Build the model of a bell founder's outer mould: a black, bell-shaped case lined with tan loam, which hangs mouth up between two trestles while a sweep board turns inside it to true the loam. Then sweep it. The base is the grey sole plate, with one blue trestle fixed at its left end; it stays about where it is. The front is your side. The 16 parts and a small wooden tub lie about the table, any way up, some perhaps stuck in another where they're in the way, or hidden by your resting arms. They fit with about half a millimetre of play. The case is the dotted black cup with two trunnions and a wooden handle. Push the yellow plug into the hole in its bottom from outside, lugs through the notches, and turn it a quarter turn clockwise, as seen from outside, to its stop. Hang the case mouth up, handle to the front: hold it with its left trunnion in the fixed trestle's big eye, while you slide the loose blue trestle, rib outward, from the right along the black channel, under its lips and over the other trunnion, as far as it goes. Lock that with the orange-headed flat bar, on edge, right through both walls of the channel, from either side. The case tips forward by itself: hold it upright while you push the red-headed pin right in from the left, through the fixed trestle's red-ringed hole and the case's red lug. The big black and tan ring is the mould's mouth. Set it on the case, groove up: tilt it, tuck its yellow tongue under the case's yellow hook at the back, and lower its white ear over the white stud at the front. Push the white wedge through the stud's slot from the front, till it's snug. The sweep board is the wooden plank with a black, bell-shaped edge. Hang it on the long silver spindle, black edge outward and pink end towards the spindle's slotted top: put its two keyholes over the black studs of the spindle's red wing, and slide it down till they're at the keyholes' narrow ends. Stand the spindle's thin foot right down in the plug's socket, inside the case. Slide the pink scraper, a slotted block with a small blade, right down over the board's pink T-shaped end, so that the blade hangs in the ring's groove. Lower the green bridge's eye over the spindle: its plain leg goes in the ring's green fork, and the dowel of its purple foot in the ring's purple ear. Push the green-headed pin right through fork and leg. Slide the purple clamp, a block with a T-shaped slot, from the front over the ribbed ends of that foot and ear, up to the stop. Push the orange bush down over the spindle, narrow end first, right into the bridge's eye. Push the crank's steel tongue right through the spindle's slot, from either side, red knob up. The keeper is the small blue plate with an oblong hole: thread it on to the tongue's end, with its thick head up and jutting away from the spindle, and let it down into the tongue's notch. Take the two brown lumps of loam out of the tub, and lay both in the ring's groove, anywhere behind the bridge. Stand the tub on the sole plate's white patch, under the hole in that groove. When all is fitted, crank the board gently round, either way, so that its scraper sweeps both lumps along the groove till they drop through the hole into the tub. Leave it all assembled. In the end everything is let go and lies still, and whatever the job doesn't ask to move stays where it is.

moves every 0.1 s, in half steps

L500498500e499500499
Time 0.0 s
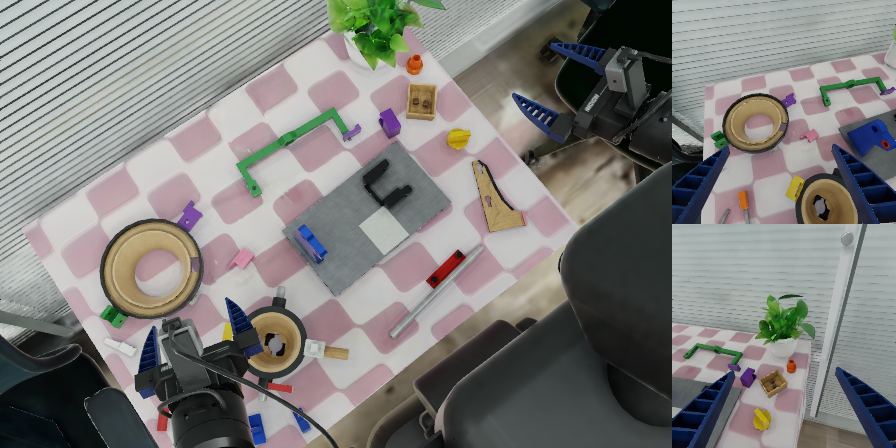C576 R571723367423526558561503579102e637708261 L447726274470557577593498537102e515716188

L500492503503502503500e497498497
L500482508507506504500e494496492
L501474511509506505500e489494488
L501466514510508507500e487492485
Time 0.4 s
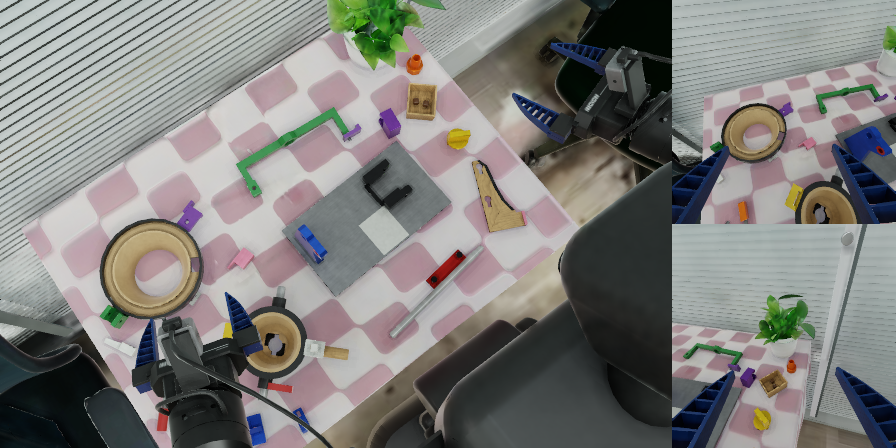C576 R571723367423526558561503579102e637708261 L447722276472552581594498533102e513716186

L505456518513512509500e484490482
L505446518516512509500e483486480
L507440517519512509500e482484475
L508432518520514510500e479482473
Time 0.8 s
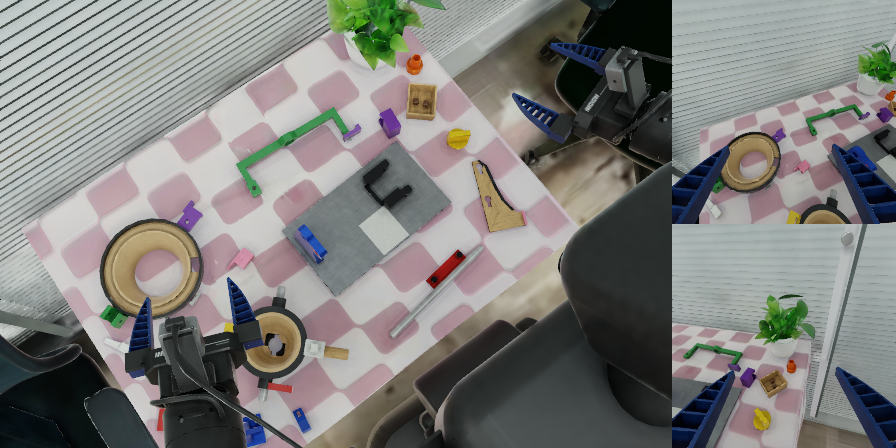C576 R571723367423526558561503579102e637708261 L449709281478539590597501524102e510713182

L509426517522514509500e477478471
L512416516525514509500e476476470
L513410512527512509500e477474469
L513406509529512507500e477470469
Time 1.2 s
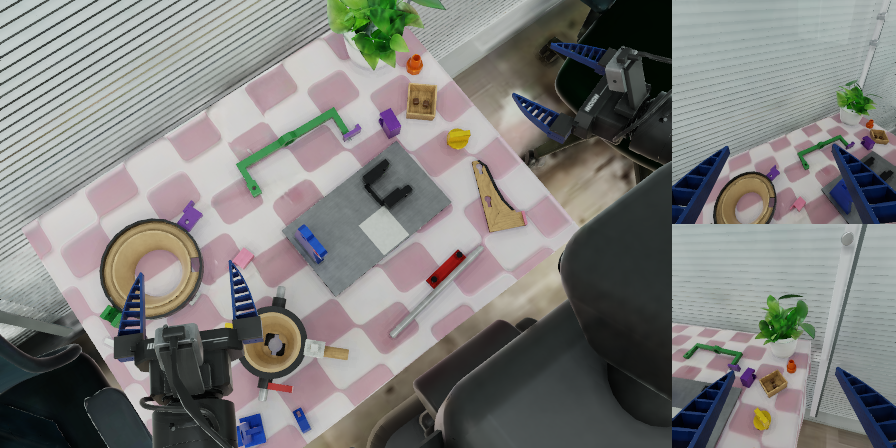C576 R571723367423526558561503579102e637708261 L452690284485519597599503514102e504708176

L513402506530512506500e472468469
L510398504530510503500e470464470
L508396500530508500500e467462470
L504394496530506500500e469458472
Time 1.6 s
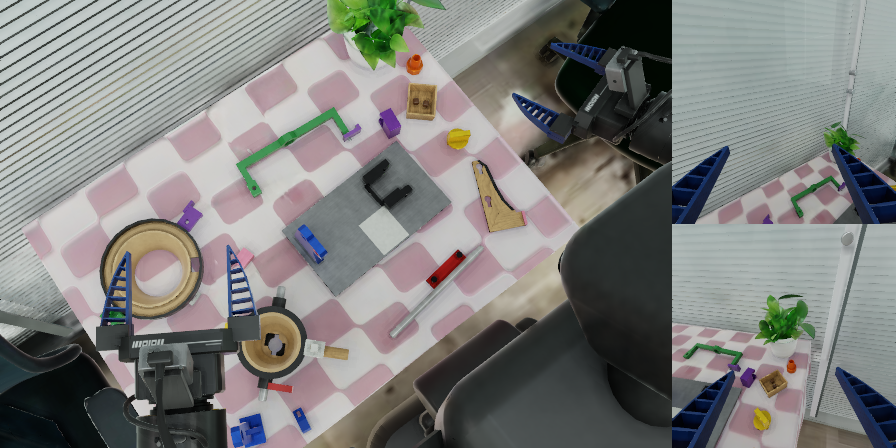C576 R571723367423526558561503579102e637708261 L455668285493495600600502507102e498700170

L498396493528504496500e468456473
L490398491528502493500e466454475
L482404490528500490500e466452478
L474412490525498485500e466452480
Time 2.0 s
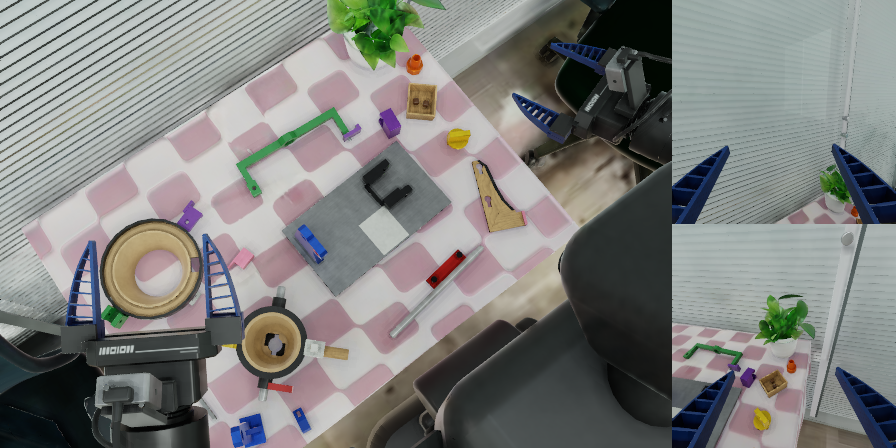C576 R571723367423526558561503579102e637708261 L452646283493474596600494506102e491691166

L467420492520496483500e467450483
L462428495517492481500e467448486
L455440497514490478500e470448489
L453452501512490478500e470448492
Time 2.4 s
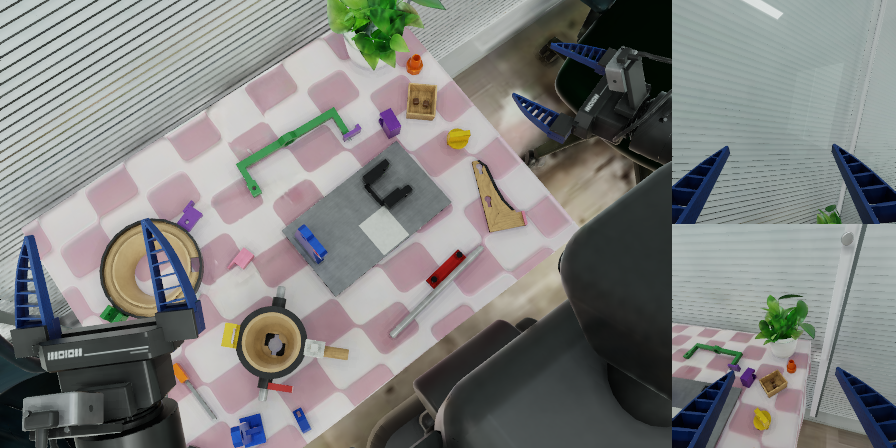C576 R571723367423526558561503579102e637708261 L444631282483463591597478510102e485681163

L446466506506488476500e469448496
L442480507503486473500e470448497
L442492510499486475500e472450501
L445506513494486473500e473450503
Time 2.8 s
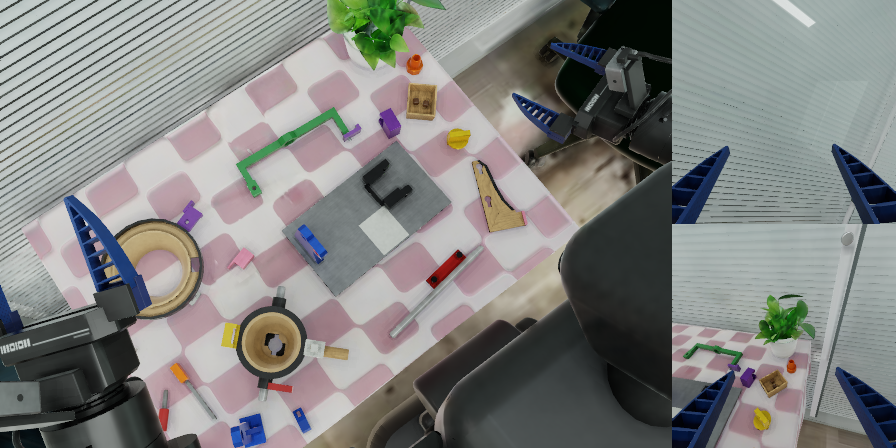C576 R571723367423526558561503579102e637708261 L432628284467467588589459519102e479670163

L448518515492486474500e475452507
L454530518489486474500e476456508
L457538518485486475500e476458511
L464544516482488475500e479460511
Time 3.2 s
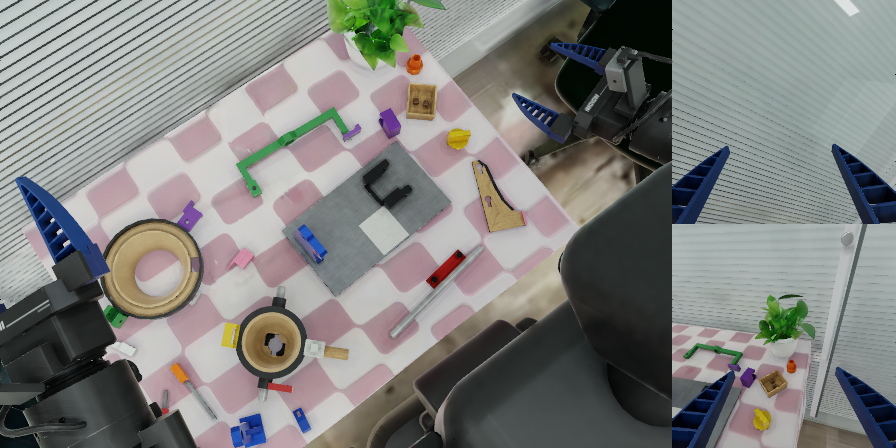C576 R571723367423526558561503579102e637708261 L422635287453483586578445532102e474661165

L471548514483490477500e482462511
L478552512482490478500e484466512
L482554508481490480500e484468512
L488550508481492483500e486470512
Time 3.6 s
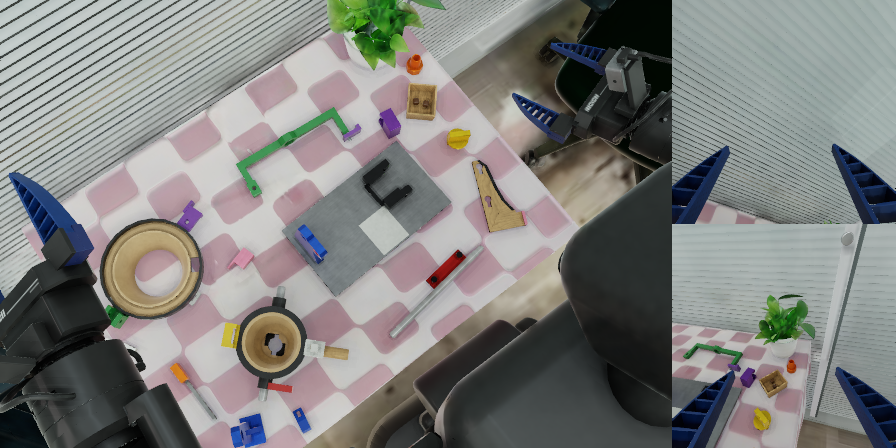C576 R571723367423526558561503579102e637708261 L418646289445503584565439545102e470654167

L492548506482494484500e488474511
L496542504484496488500e491480510
L497538500485496489500e492484509
L499530499488496492500e493486507
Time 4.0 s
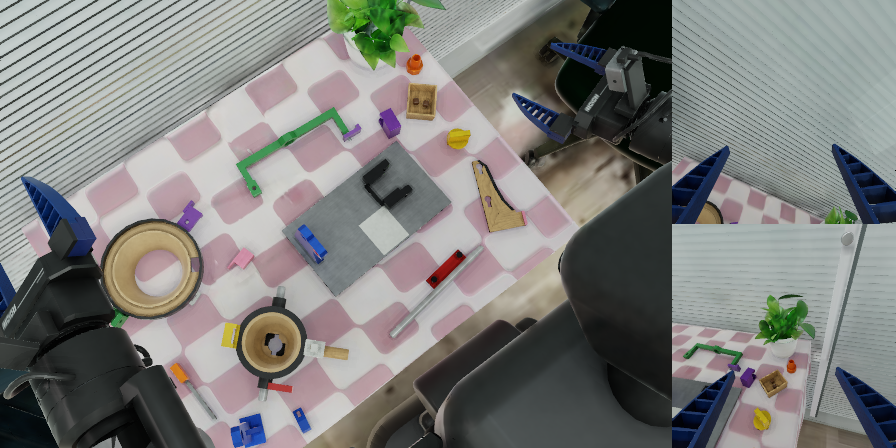C576 R571723367423526558561503579102e637708261 L417654290444517581558439553102e468650169

L500520500491498495500e495488506
L501512501e496494504
L499504501e499498501
L497502500
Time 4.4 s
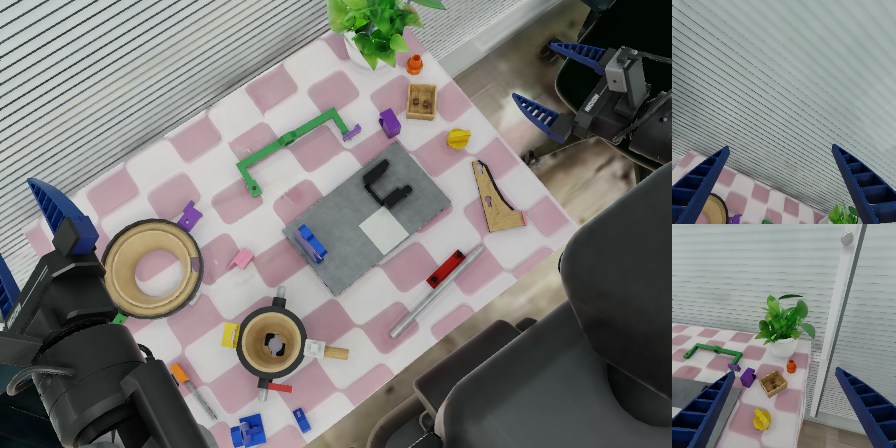C576 R571723367423526558561503579102e637708261 L417656290444520580557439555102e468649170

hold
hold
hold
L504516490495496493460
L512532481492496488460
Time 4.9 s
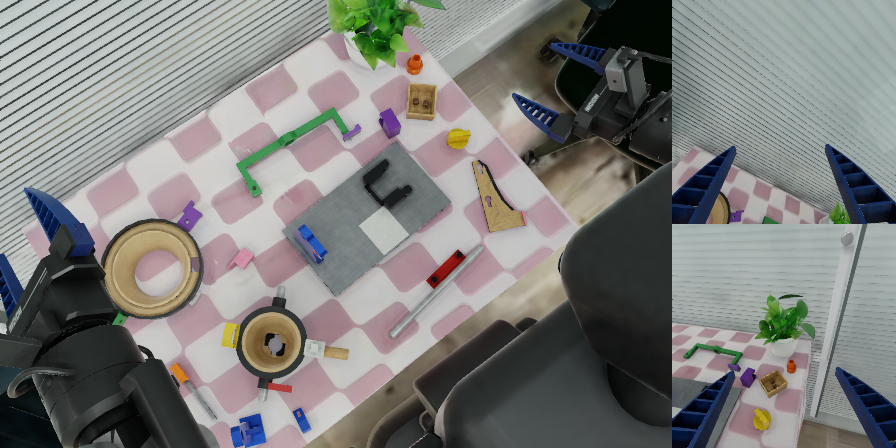C576 R571723367423526558561503579102e637708261 L418659289443524579554439558079e468649169

L528560466486496477461
L534584450480492468480
L537592444477490466492
L538596443476490464500
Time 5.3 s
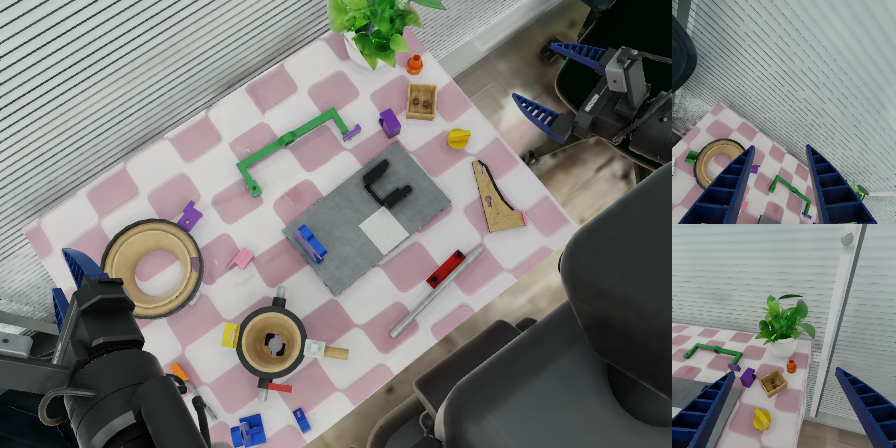C576 R571723367423526558561503579102e637708261 L424676279447548570536438569051e472649166

L540598441477490463500
L542598441477492463500
L542598441477492463500
L540598441476490464500
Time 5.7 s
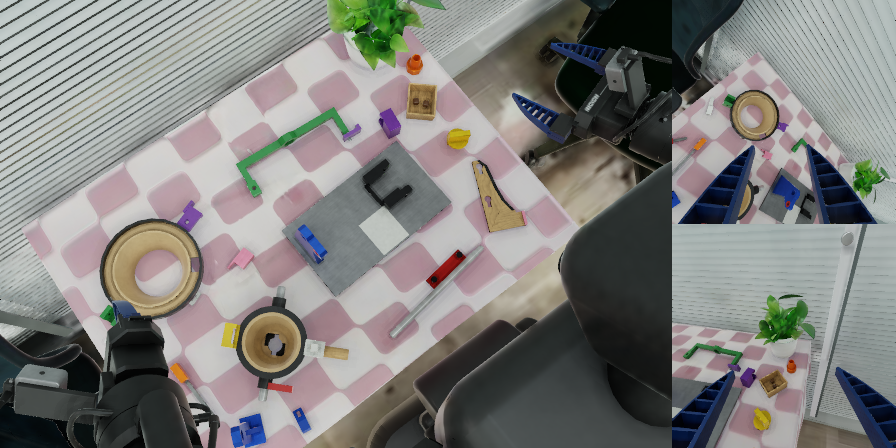C576 R571723367423526558561503579102e637708261 L433696267459571557515443581051e475649163

L539600439474490463500
L541600440475490462500
L539600439475490462500
L539600439475490462500
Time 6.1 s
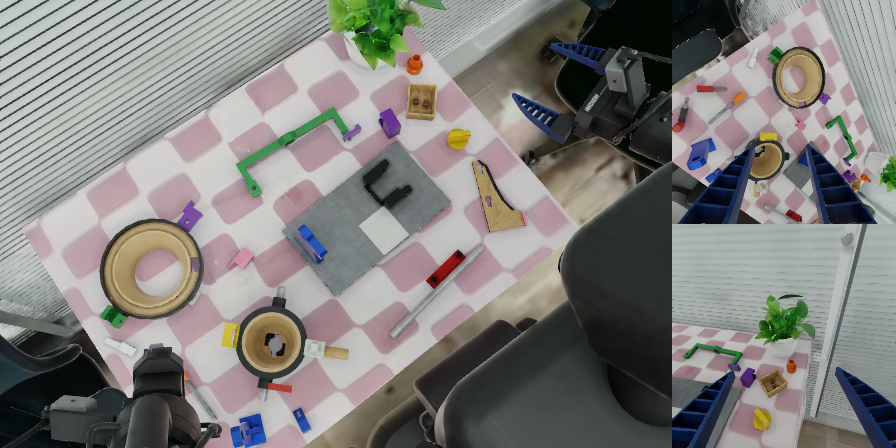C576 R571723367423526558561503579102e637708261 L441717255478589541495457590051e474646165

L539600439474490463500
L542600438474490463500
L542600438475490462500
L542598438475490462500
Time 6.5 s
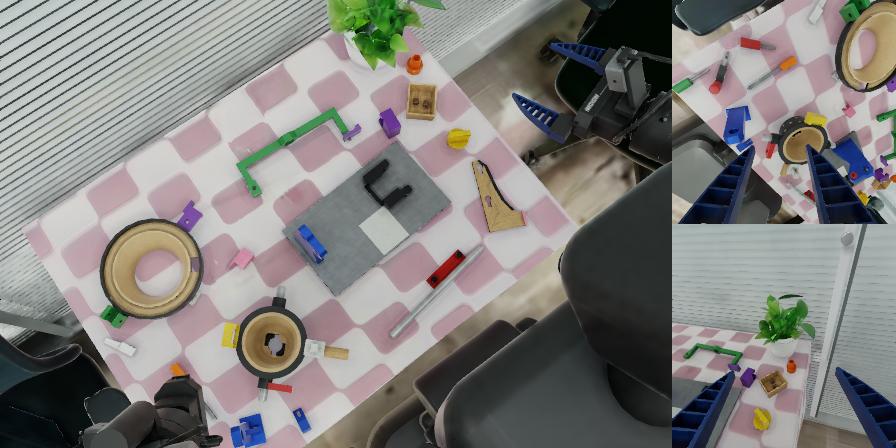C576 R571723367423526558561503579102e637708261 L450737243502597523479478595051e468642171

L539596439474490463500
L538592440476490464500
L527570452480492474500
L516548461485496484500
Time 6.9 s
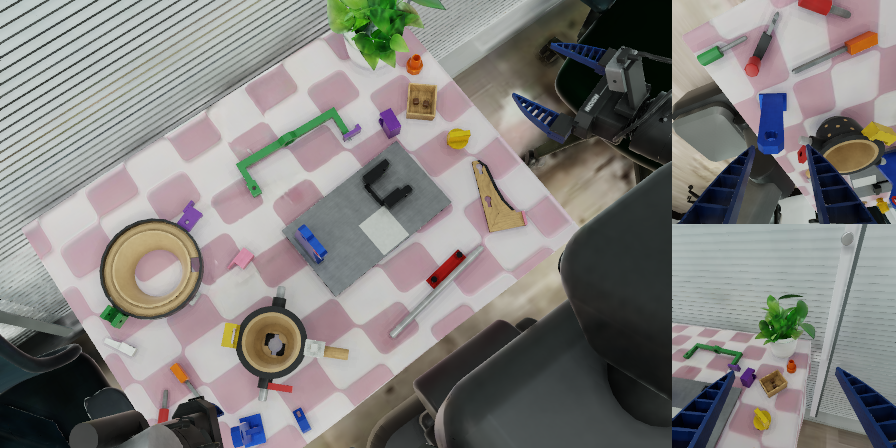C576 R571723367423526558561503579102e637708261 L457753233522597510471496596051e459636186

L507524480493498493500
L502508489
hold
hold
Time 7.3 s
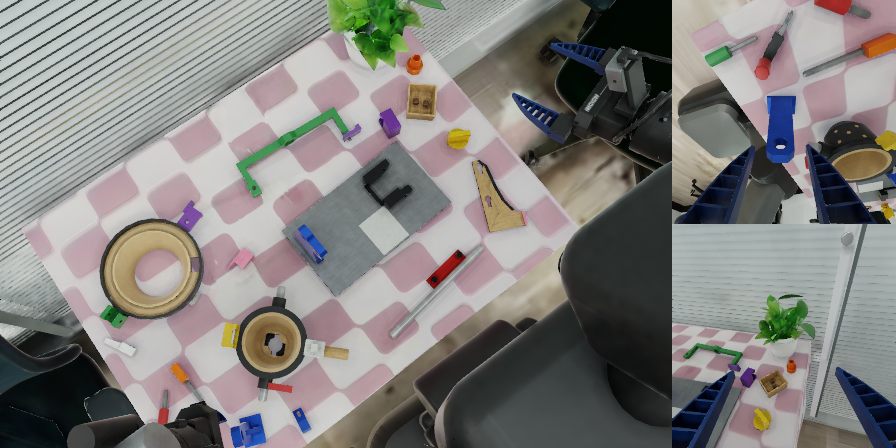C576 R571723367423526558561503579102e637708261 L457755231524597508470499595051e457635191

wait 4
L506520503500504500500
L512540505500508500500
L510544498497506500500
L508538497
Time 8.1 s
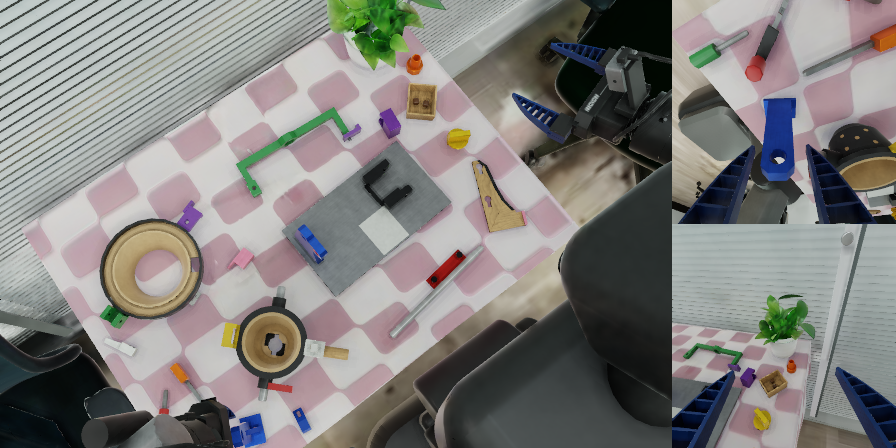C576 R571723367423526558561503579102e637708261 L460762232524597508473499596051e453635199

L506528500
L504522498
L500514500
L500510500
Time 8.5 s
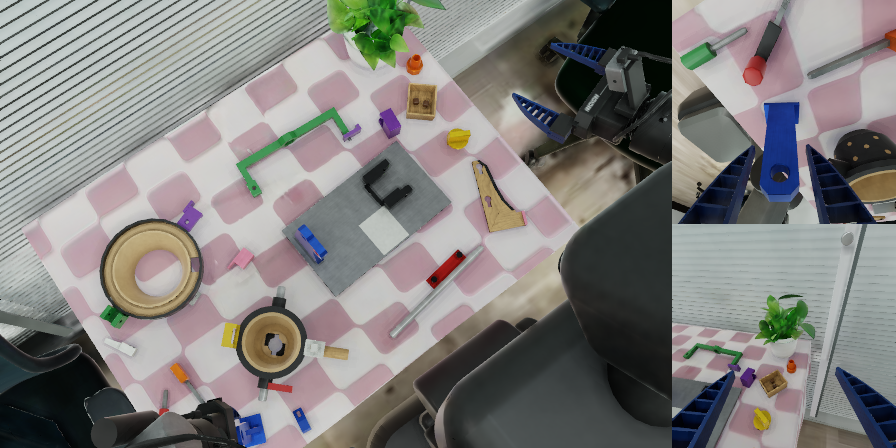C576 R571723367423526558561503579102e637708261 L461765232524597507473500596051e452637203

L499506501500500500460
L499502501500500500460
L496500502500500500464
L497500500500500500471
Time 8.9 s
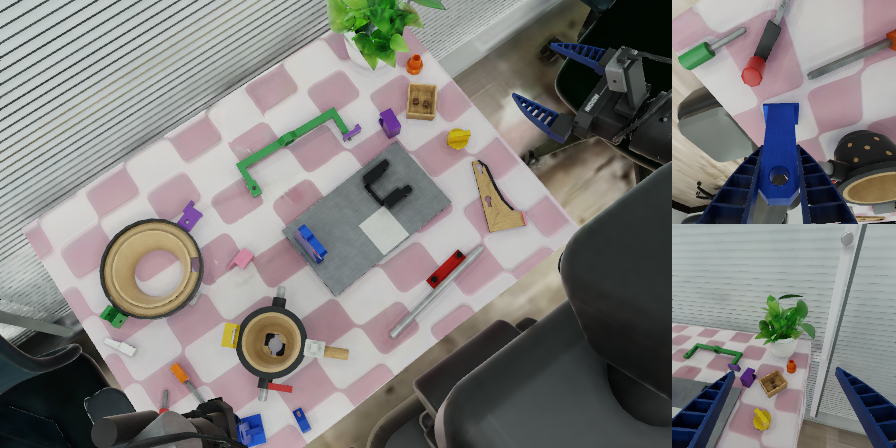C576 R571723367423526558561503579102e637708261 L461766232525597507473500596031e452638203

L497502500500500503471
L499502501500500503471
hold
hold
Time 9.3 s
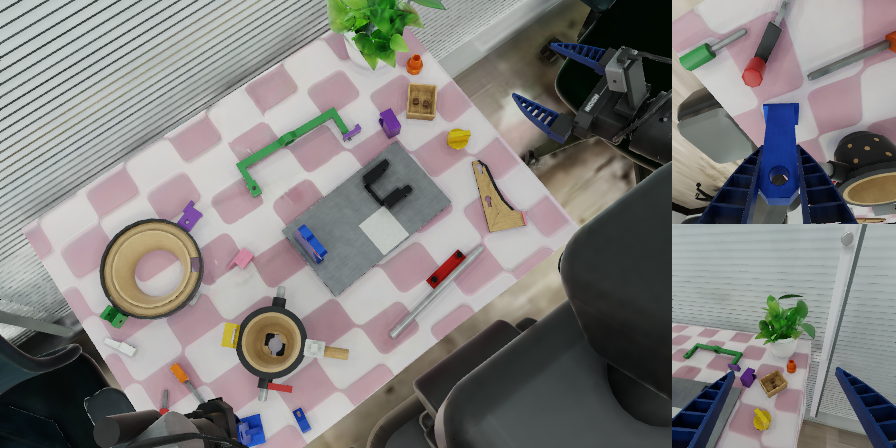C576 R571723367423526558561503579102e637708261 L461766232524597507473500596031e452637203

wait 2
L499494501
L499486501
L506466497500498500490
L511452491499494499490
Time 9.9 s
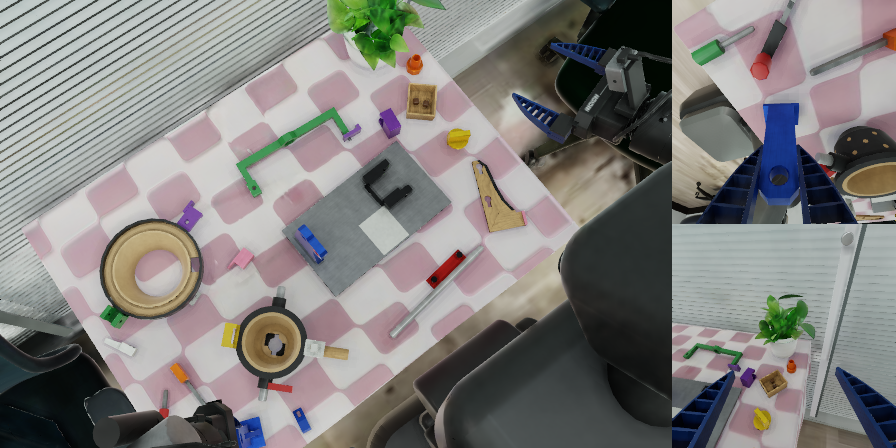C576 R571723367423526558561503579102e637708261 L461761231524597506472501596031e455637196

L529436477497482500490
L541426467494474503490
L561434496499468501490
L559438513500466503490e565538422
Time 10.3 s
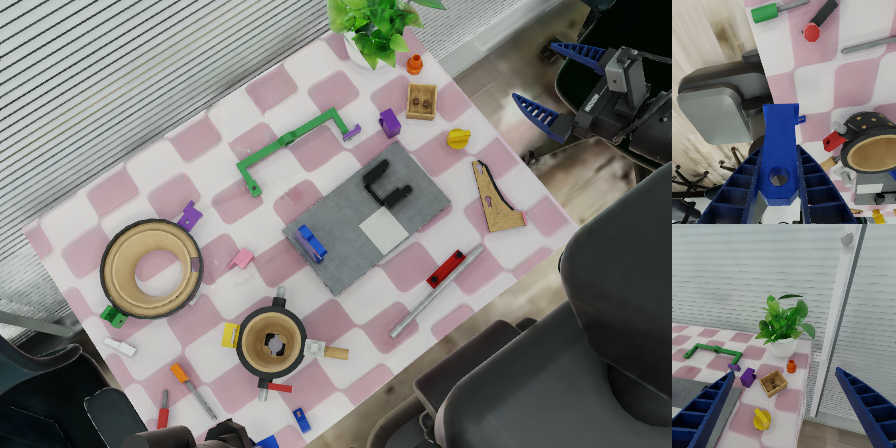C576 R571723367423526558561503579102e637708261 L471748226523597505453506588031e467645171

L573466539497472497490
L580488567497474492490
L583496584498478490490
L585500585497478492490
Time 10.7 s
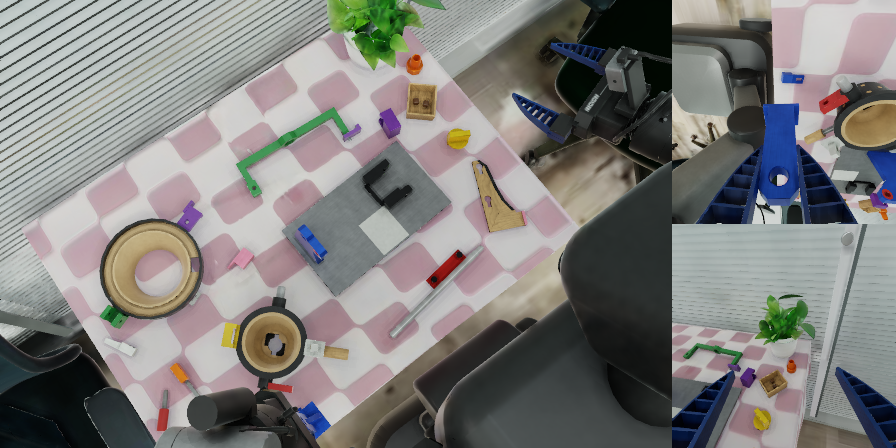C576 R571723367423526558561503579102e637708261 L488745240526596510434510575031e461639183

L585500579497484492490
L586502575495490493490
L590504579
L593502585501504496490
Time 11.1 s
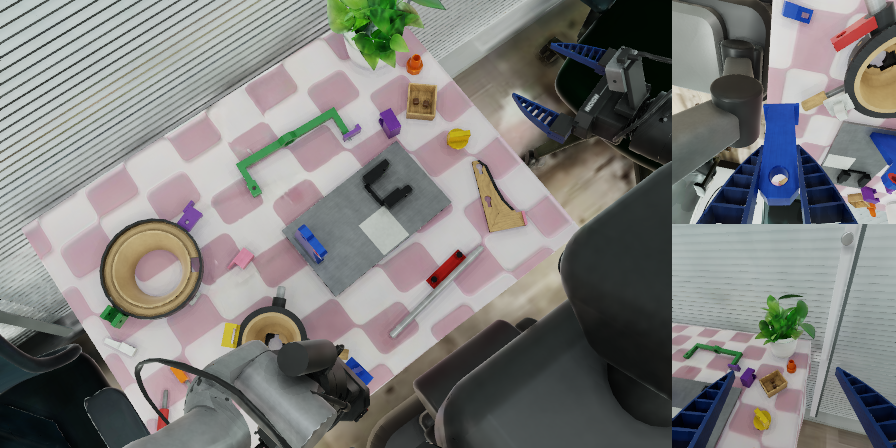C576 R571723367423526558561503579102e637708261 L504745257528595510428514568031e454627222

L595502589504506496490
L591502587503506497490
L559520583506506503490
L531534579509508505490
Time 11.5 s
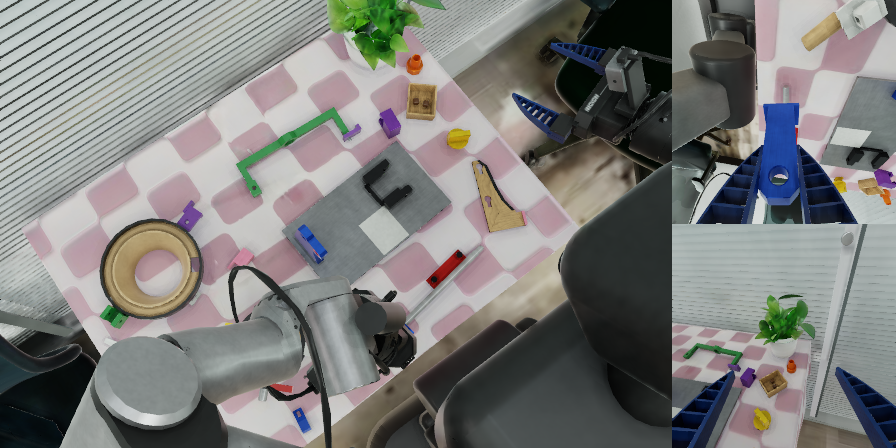C576 R571723367423526558561503579102e637708261 L518748275528595512430512571031e457634244

L491556567509508511490
L463568558511510515490
L462556539508506512490
L476538527505504507490
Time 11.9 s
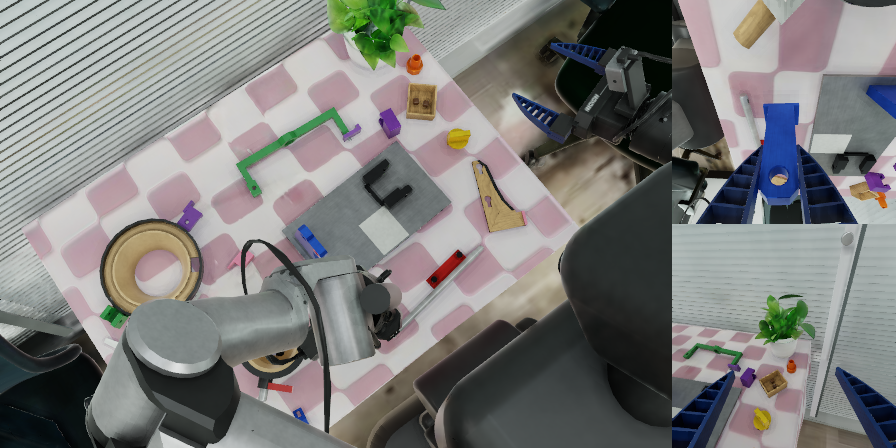C576 R571723367423526558561503579102e637708261 L512759285520596517434501575031e458643251

L491518513
L499506504e494516495
Le494512492
hold
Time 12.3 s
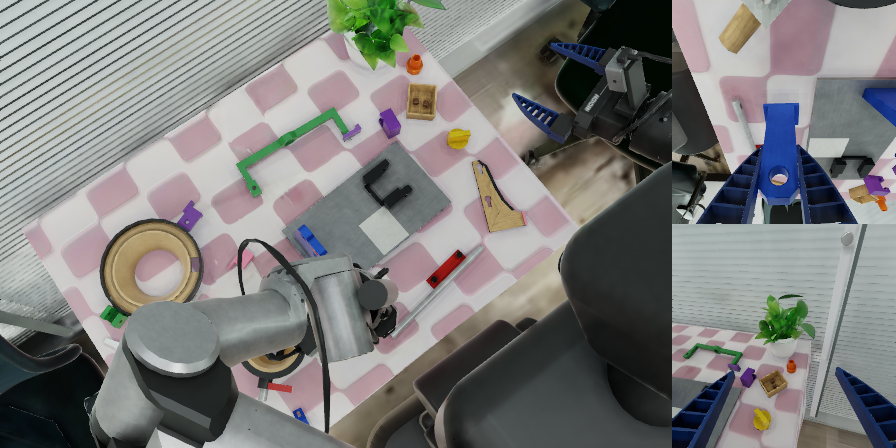C576 R571723367423526558561503579102e637708261 L511761286520597517434500575031e458646251

hold
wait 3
L499512501
L497524500
L500522500
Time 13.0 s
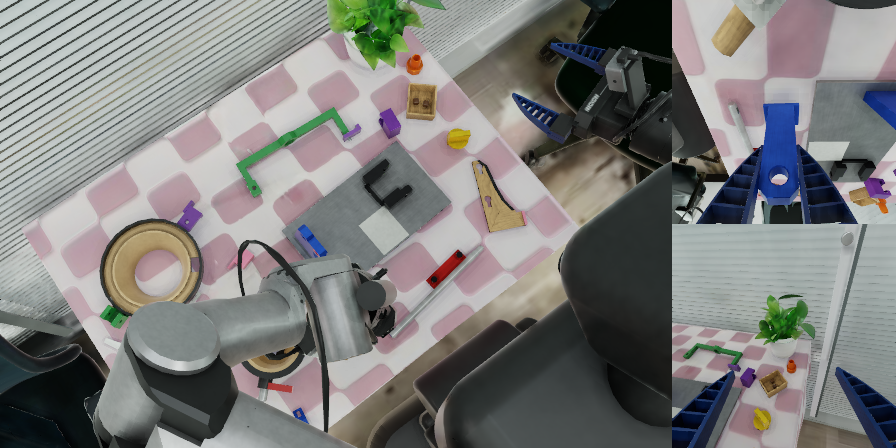C576 R571723367423526558561503579102e637708261 L511764286520596517434500575031e457648251

L501518499
L503512500e495524493
L503510500e492524490
L500504500
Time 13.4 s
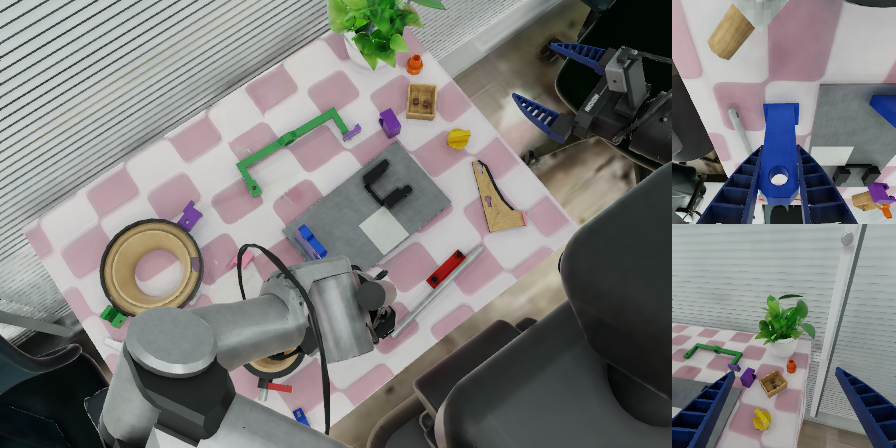C576 R571723367423526558561503579102e637708261 L512766286520596517434500575031e457652251

hold
hold
hold
L501500501499500501514
L501500501499500501511
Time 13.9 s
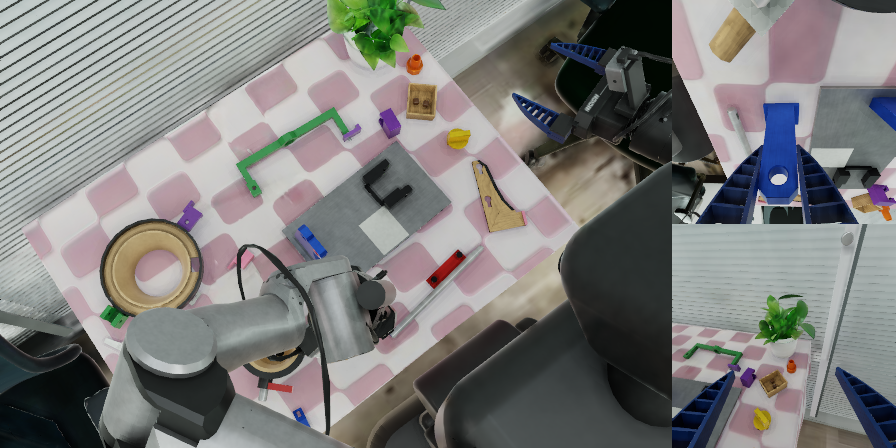C576 R571723367423526558561503579102e637708261 L511766286520597517434500575036e457652250

L500500503500500500509
hold
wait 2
L497488497
L494474495
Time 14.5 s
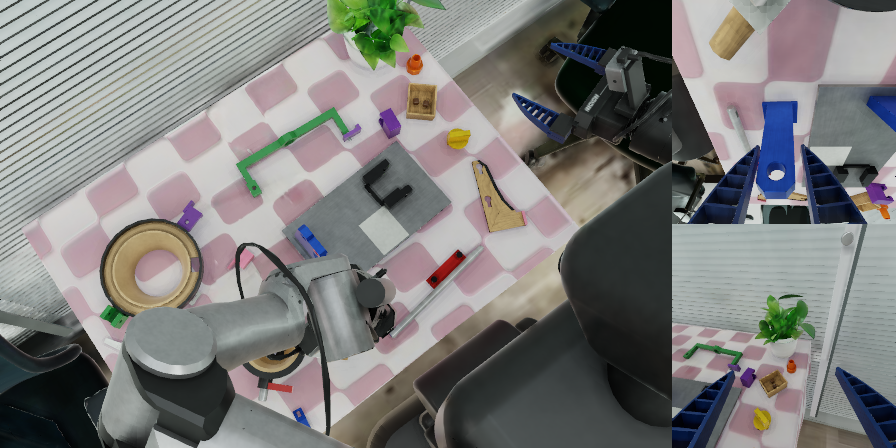C576 R571723367423526558561503579102e637708261 L511764286520597517434500575040e457650250

L490450491
L487434488
L493456493e492470474
L499486499e494498486
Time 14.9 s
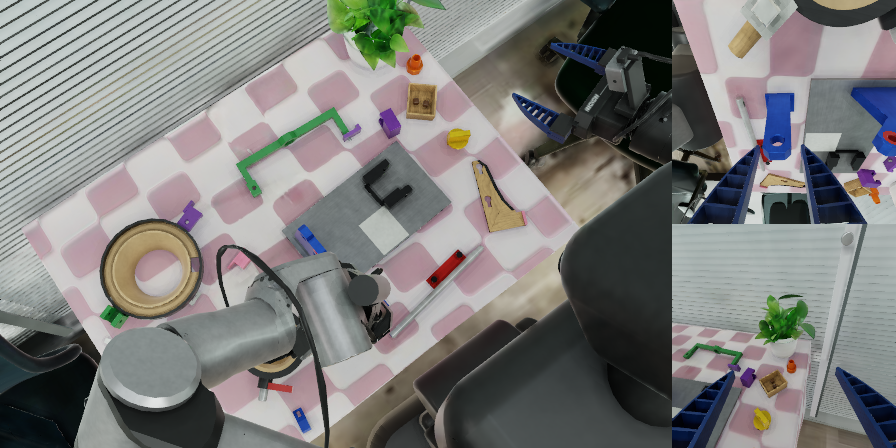C576 R571723367423526558561503579102e637708261 L509755285519597517434500575040e455642245

hold
hold
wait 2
R499496501e501500501
R492486503500500506500e503500506
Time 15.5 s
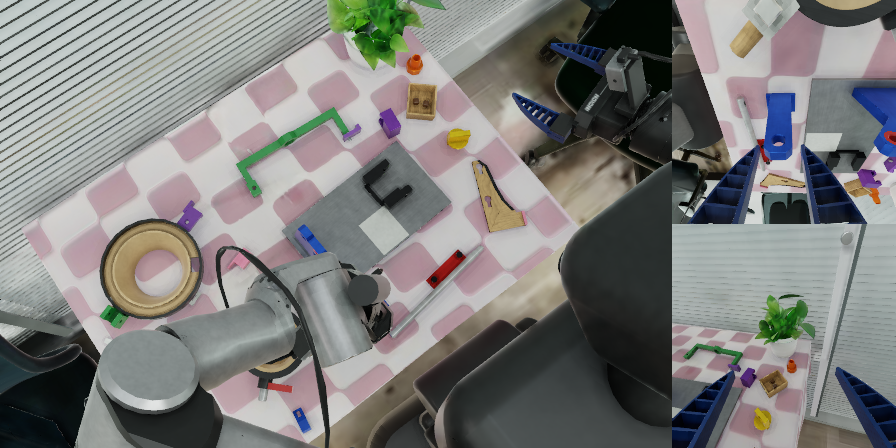C576 R571723367423525558561503579102e637708261 L509755284520597517434500575040e455643245

R483470507503498511500e506500511
R476456508504496517500e509502517
R472446513504496520500e511502524
R468434514503496524500e514502529
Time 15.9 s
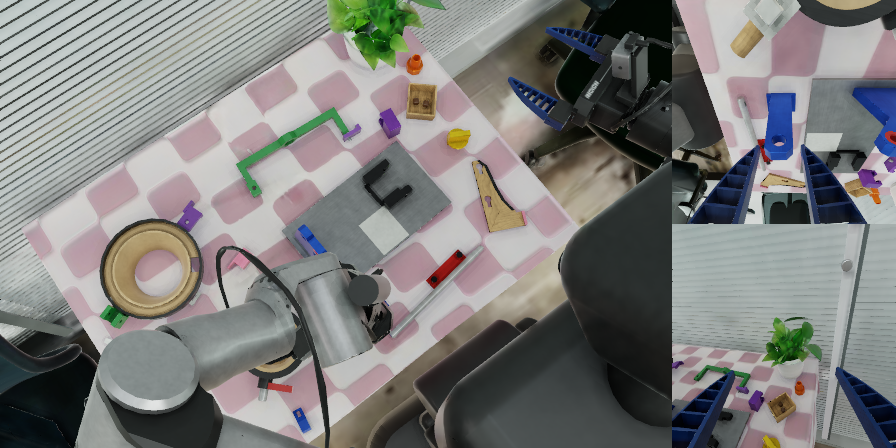C576 R566713369419514557558509581102e639708265 L509755284520597517434500575040e455643245

R465424512501494528500e516500533
R465414512500492533500e519500539
R467408513499492537500e519498544
R468404514498492538500e519496547
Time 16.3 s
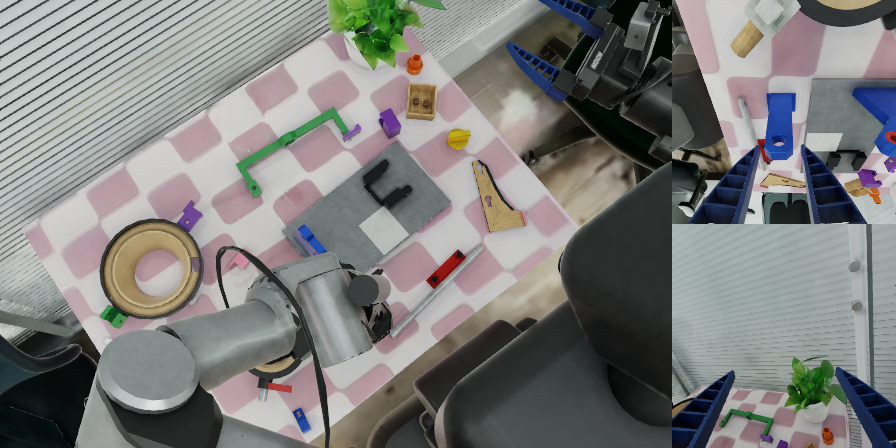C576 R559694372416492553550524583102e643708273 L509755284520597517434500575040e455643245

R471404514493492537500e520494550
R474402514489492539500e520492556
R475402515485490540500e520490558
R478408518482488541500e519488563
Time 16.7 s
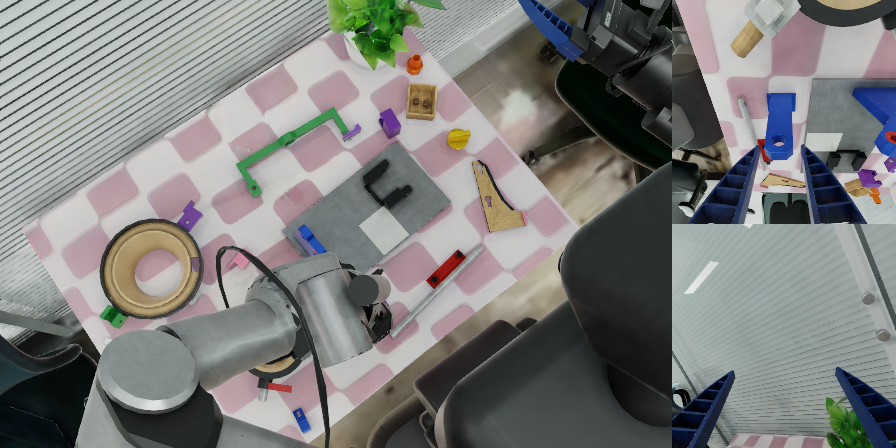C576 R555673375418472550534545582102e647706283 L509755284520597517434500575040e455643245

R483416522478488539500e517484564
R483428528472488537500e517480564
R482438532468488533500e515476564
R481450536465488530500e513474566
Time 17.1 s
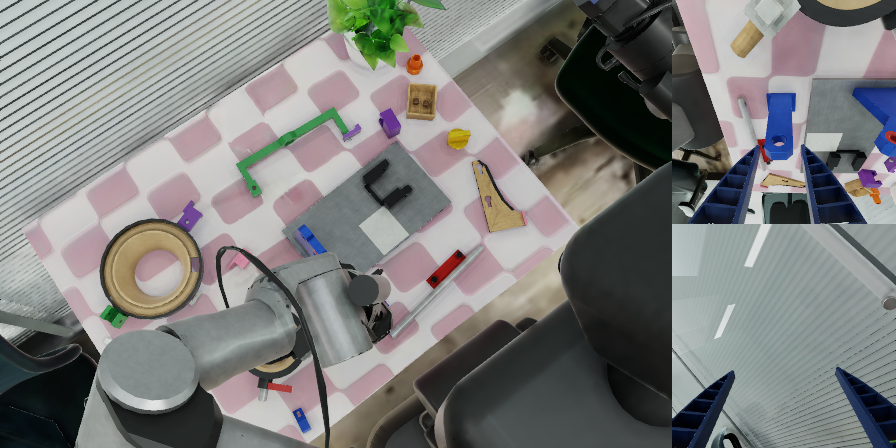C576 R552658382423461551512570571102e650702296 L509755284520597517434500575040e455643245

R479462538463488526500e512470565
R475478539460488520500e510466563
R471488541456490516500e509462562
R467502540454492512500e507460561
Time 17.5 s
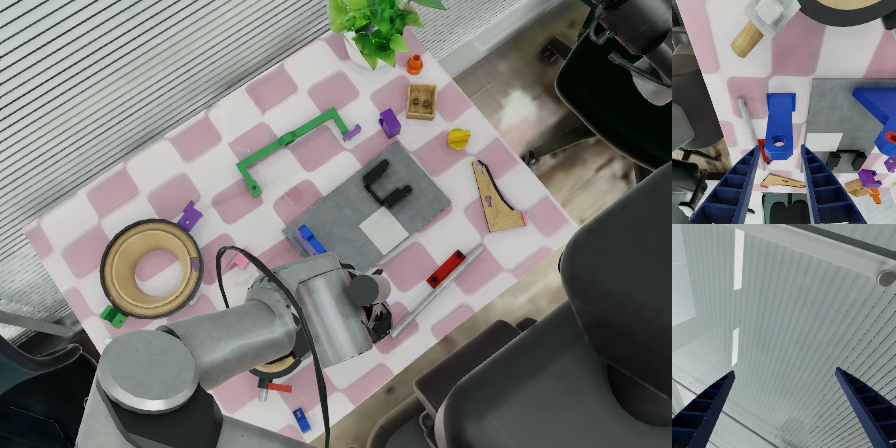C576 R547654391425467558495589545102e652695309 L509755284520597517434500575040e455643245

R465514536455492508500e506458556
R466522531456492504500e506454554
R469534528455494499500e504454549
R469542523456496495500e501454547
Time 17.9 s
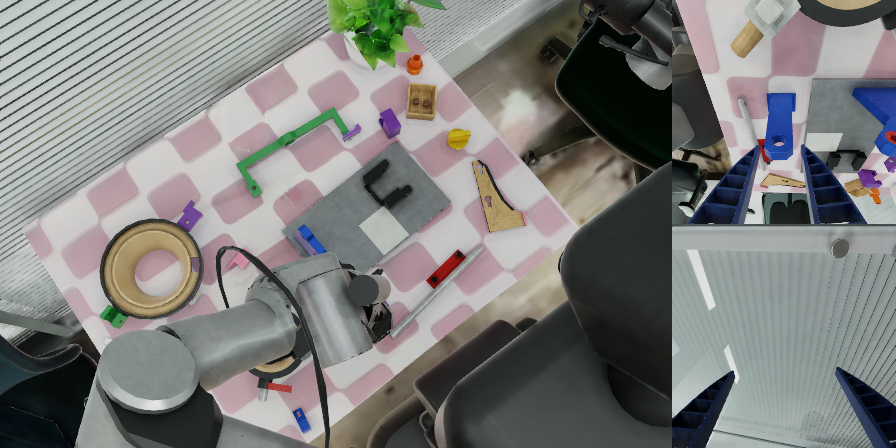C576 R541660397423486562491599511102e653686319 L509755284520597517434500575040e455643245

R471550517456498492500e499452543
R478552512457498491500e501452538
R485554505460500488500e500452533
R490554502464502486500e499454528
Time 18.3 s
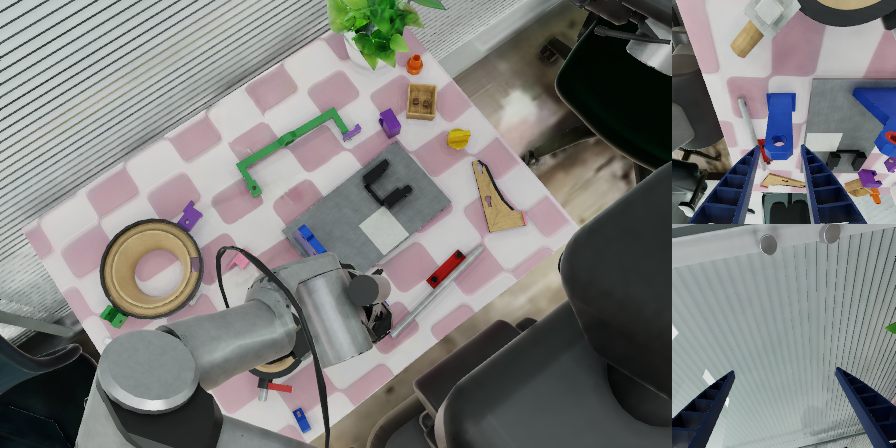C576 R537672399423511563497598479102e653676327 L509755284520597517434500575040e455643245

R493554496467502486500e498456526
R498552493468502485500e498458523
R505548491471504484500e498462517
R508540491477504487500e498466514
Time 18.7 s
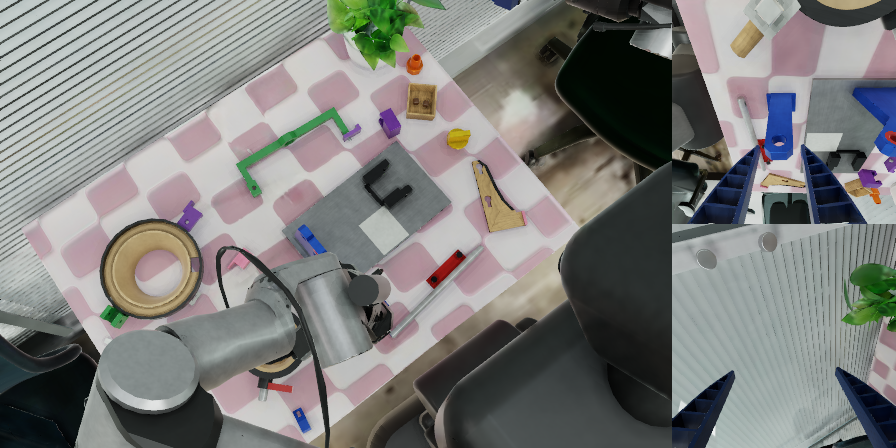C576 R537683397427533559506590457102e653668331 L509755284520597517434500575040e455643245

R509536490478502488500e498470511
R509530490482502490500e499474510
R510522495487504491500e498478509
R507518495490502493500e497484506
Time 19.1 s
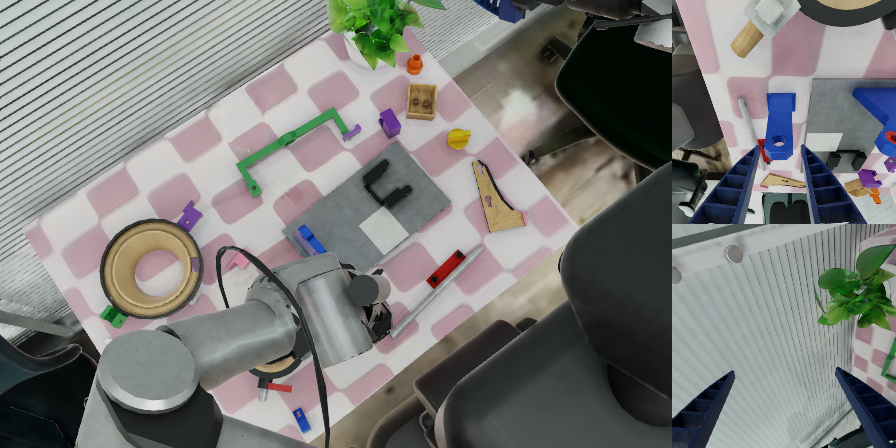C576 R539689395430545556511583446102e653664333 L509755284520597517434500575040e455643245

R503508497494500497500e499492504
R503504500e499496501
hold
hold
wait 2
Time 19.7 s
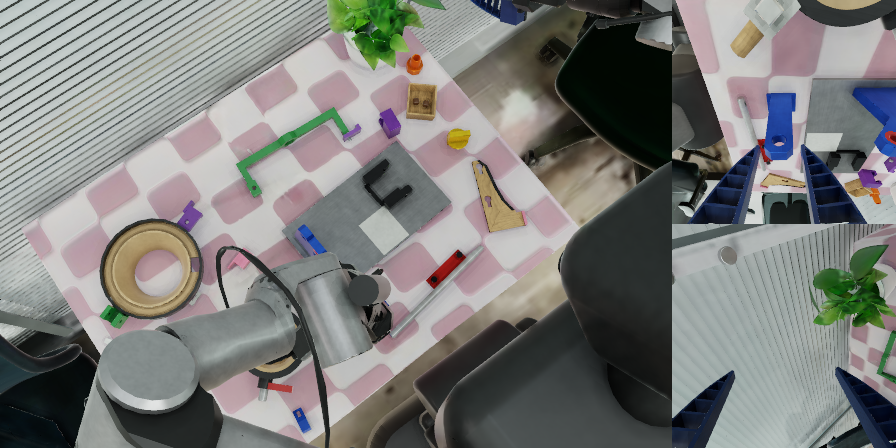C576 R539690395430546555511582445102e652663333 L509755284520597517434500575040e455642245

R505516494493502496460 L483500495500508503516
R506534487488504492460 L467500492499516504516
R511566473478508488460 L430498485498528511509
R515590457470508486460 L401496481498538514500
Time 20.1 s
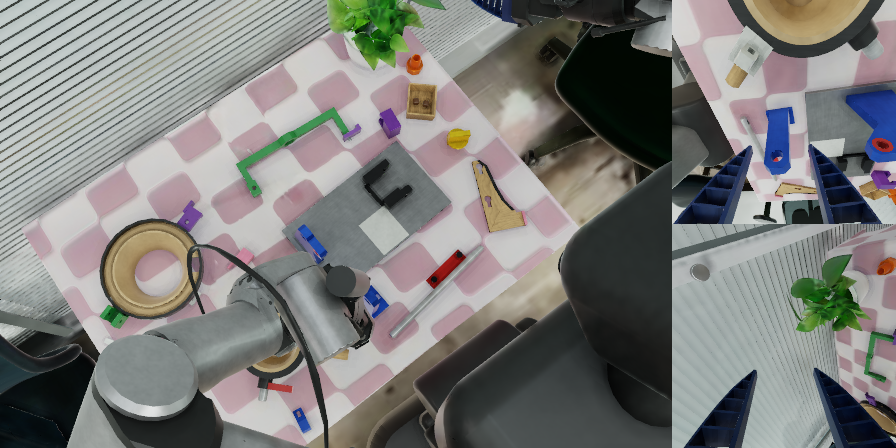C576 R542700392436557551514574434050e651663334 L500755281518598512449499586056e455638243

R516606450464508483472 L383496478497542516500
R516608450462510482488 L377498475495546517500
R517608451461510481500 L374498472497548519500
R517608451462510482500 L374496472497548519500
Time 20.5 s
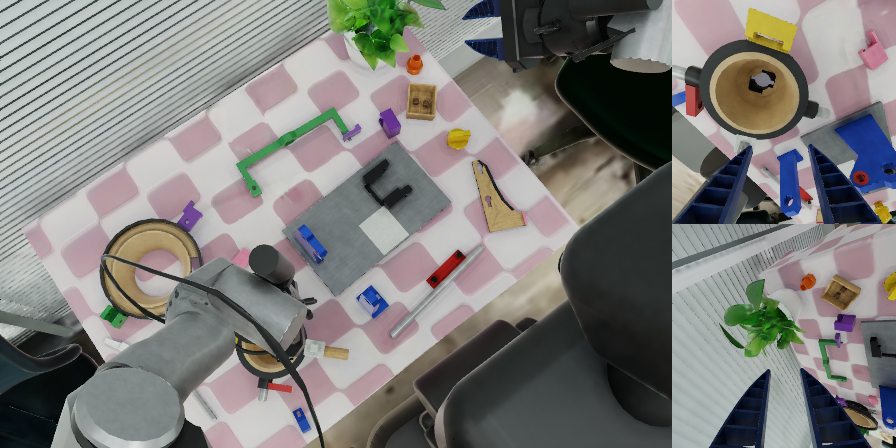C576 R546722381449577537516551416030e648668336 L476755275509600504485497599056e454633236

R516608452464510481500 L384496473497544516500
R517610448461510481500 L391498474495542514500
R516608450462512482500 L417500479496528510500
R517608451462512482500 L447500487499516507500
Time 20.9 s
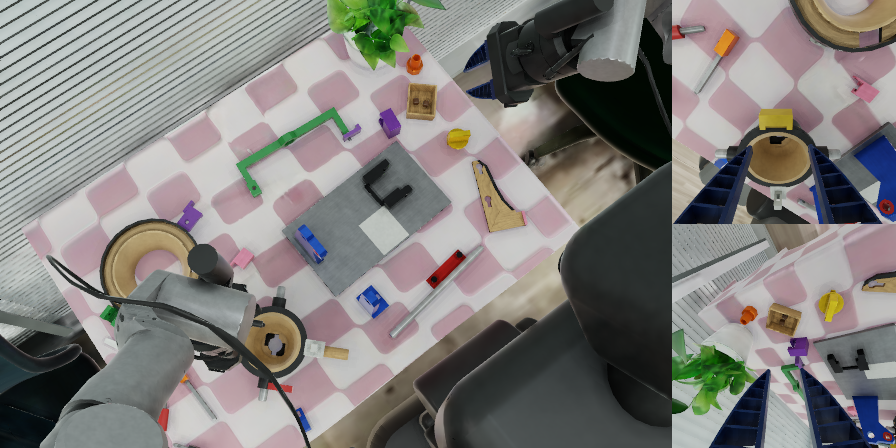C576 R550745371463591517514524404030e641676337 L458754271501600500512500599056e453633230

R517606451462510482500 L473500494499508504500
R516602455465510482500 L489500498
R511574467474508487500
R506550476483504492500
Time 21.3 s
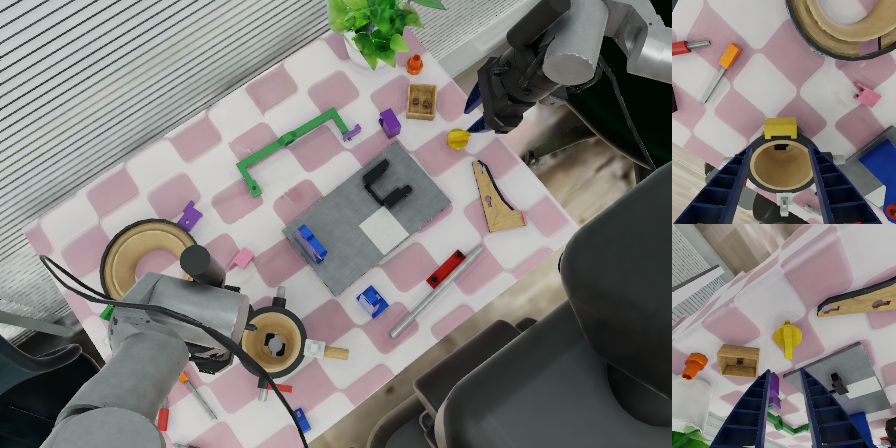C576 R554763363473596499509501400030e634683337 L455754270499600500515500599056e452633229

R502522489493502496500
R500508494
hold
hold
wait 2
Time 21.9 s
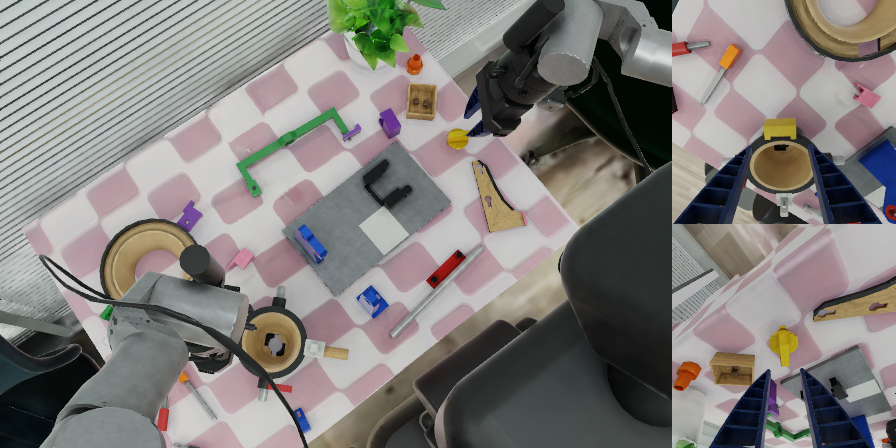C576 R554764362474597497508499400030e633684337 L455754270499600500514500599056e452634229

hold
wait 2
L501520499
L501540499
L503544497
